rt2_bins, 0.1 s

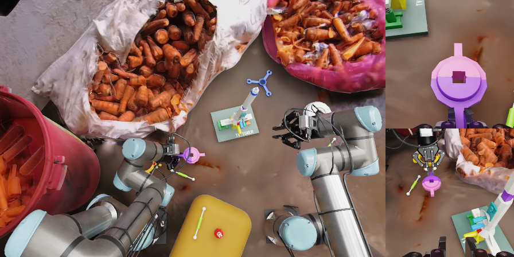R 359 -219 294, 5 62 -79, 100 -8 0, 26. L 308 148 62, 3 -50 -86, -100 -6 0, 13. Camera 139 92 1265, 24 0 -97, 0 -100 0

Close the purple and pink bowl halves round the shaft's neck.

0 128 128 128 128 128 128 178 133 111 141 128 128 125 254
